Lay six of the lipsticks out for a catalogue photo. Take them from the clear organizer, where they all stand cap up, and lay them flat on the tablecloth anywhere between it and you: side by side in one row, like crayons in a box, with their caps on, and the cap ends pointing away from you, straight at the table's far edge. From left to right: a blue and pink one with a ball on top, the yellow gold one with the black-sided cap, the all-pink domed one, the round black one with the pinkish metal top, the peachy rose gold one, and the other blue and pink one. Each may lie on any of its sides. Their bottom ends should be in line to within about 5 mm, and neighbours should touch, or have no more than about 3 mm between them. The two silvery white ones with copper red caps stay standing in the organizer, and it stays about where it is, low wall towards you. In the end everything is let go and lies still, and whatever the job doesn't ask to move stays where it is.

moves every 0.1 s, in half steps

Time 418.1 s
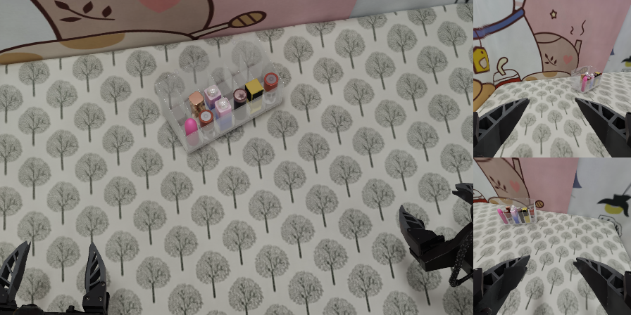C570 R568704314466558574591501540079e578691194 L446700298502524597600503497079e449679155

R492500509502500502500e501502506
R470498529505496505500e504508523
R441496556509492508500e506514544
R412494579512490512500e508518565
R390492589512488512500e511518581
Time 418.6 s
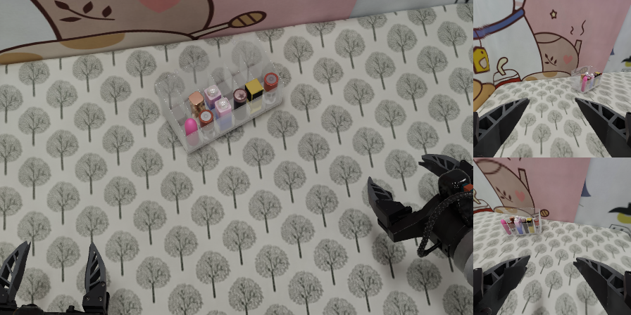C570 R555703327460551576590505544079e579693204 L446700298502524597600503497079e449679155

R375494590510486510500e511514592
R368496587511486508500e510510598
R373502578507488503500e510502598
R384510564505490497500e510496596
R404514553503492493500e510490585
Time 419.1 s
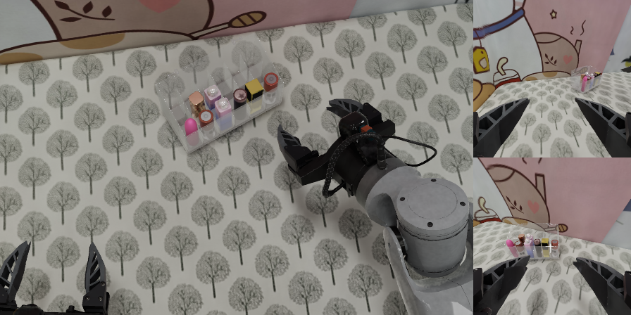C570 R525705346452545575585505552079e582694226 L446700298502524597600503497079e449679155

R427518539502494490500e509488573
R452516530501498492500e508488554
R472510517501498494500e504492533
R488504508e501496514
hold
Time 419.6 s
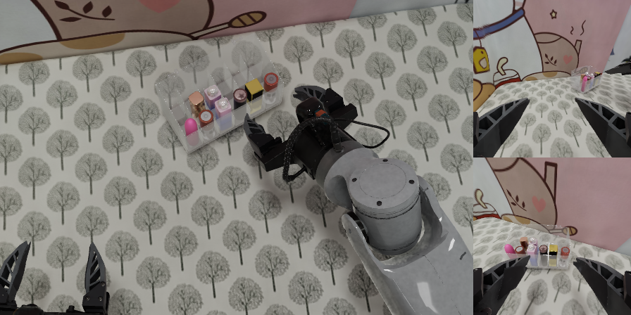C570 R516707351452547575584500554079e583692236 L446700298502524597600503497079e449679155

hold
hold
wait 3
R497506504500500500460
R494510509500500500460
R497506507500500500460
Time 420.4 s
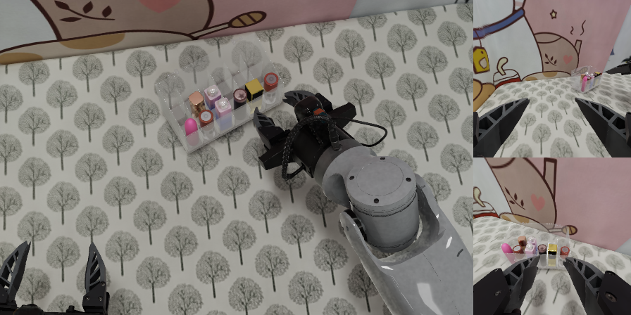C570 R515709352453547575584500554039e583692237 L446700298502524597600503497079e449679155

R495502507500500500478
R495504507500500500491
R495506507
R495506507
R493504507
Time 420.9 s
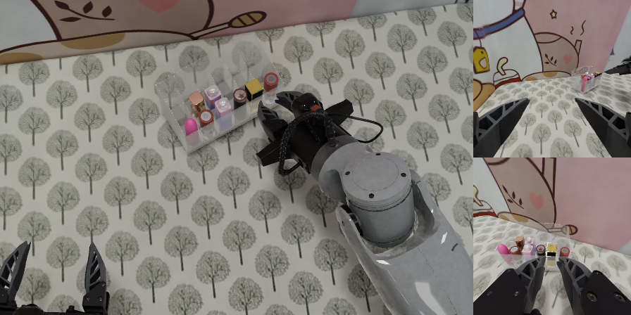C570 R515710354453547575585499553024e582692238 L446700298502524597600503497079e449679155

R493504507
R495502505
R496502501
Re507496503
Re507496503
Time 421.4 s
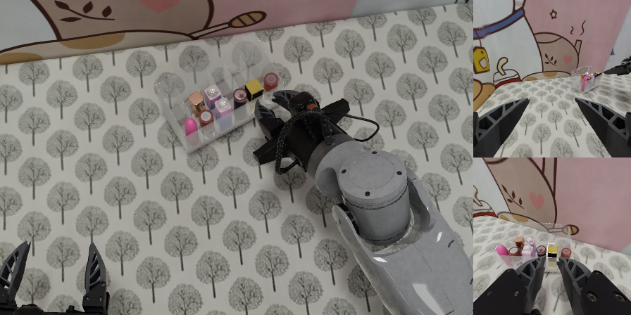C570 R514711355453547575585500553024e582692239 L446700298502524597600503497079e449679155

hold
hold
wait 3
R492512513
R485526526
R483524527
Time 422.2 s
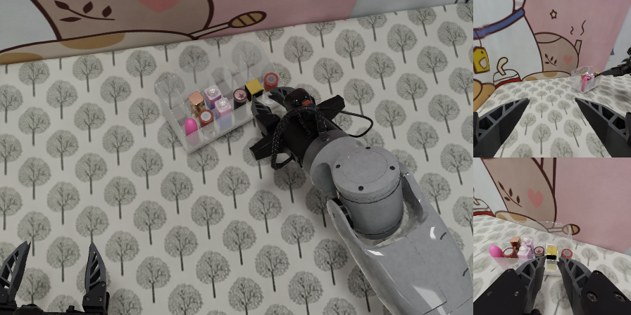C570 R512714358453547575585500553024e580692242 L446700298502524597600503497079e449679155

R483516525
R486506520
R487504514
R490502510
R493502507
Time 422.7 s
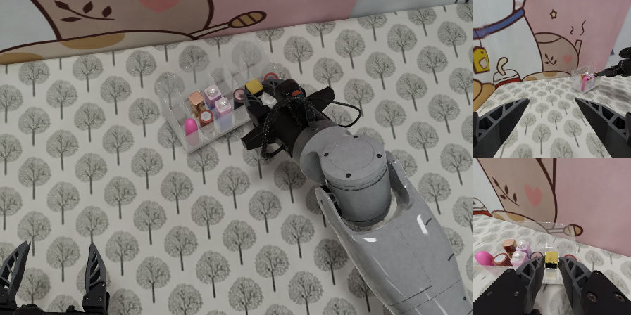C570 R510716362453547575585500553024e578691245 L446700298502524597600503497079e449679155

R495500503500500500495
R498500500500500500495
R498500500500500500495
R500500500500500500495
R500500500500500500495
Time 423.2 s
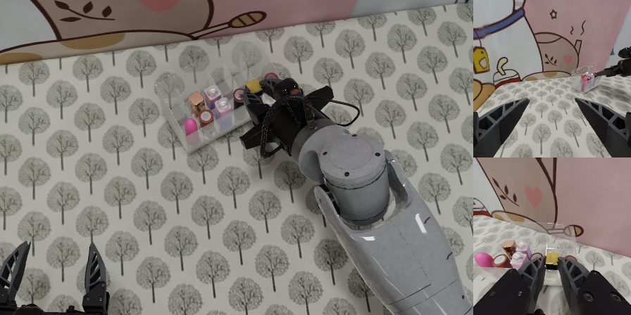C570 R509716362453547575585500553020e577691246 L446700298502524597600503497079e449679155

R500500500500500500495
R500490502500500500508
R500480502
R500450502
R500428502
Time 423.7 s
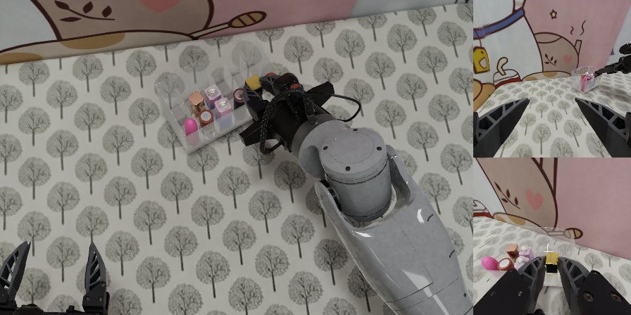C570 R509711362453548574585500553020e577691247 L446700298502524597600503497079e449679155

R499416504
R501416504
R502438500
R504458499
R508474487e522492500
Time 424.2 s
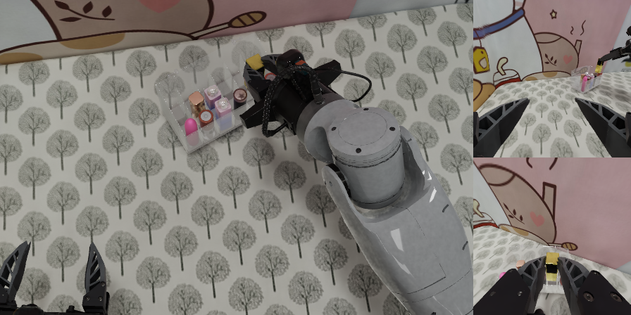C570 R510696362453547574585500553020e577690250 L446700298502524597600503497079e449679155

R514472482e529492495
R508484487
R503496494
hold
hold
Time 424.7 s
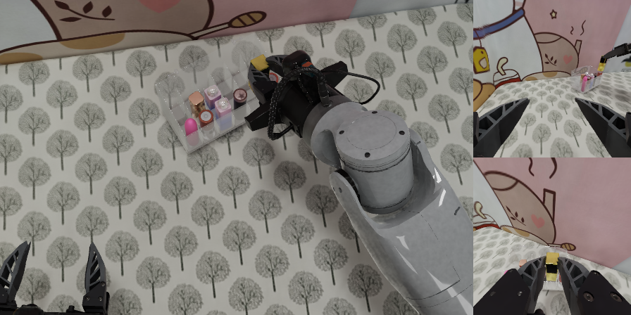C570 R511693360453547575585500553020e580689249 L446700298502524597600503497079e449679155

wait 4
R498500498e502500500
R492502490e502500498
R481506480498502500500e505500495
R473510469e507500493
R468516455496502499500e508500491
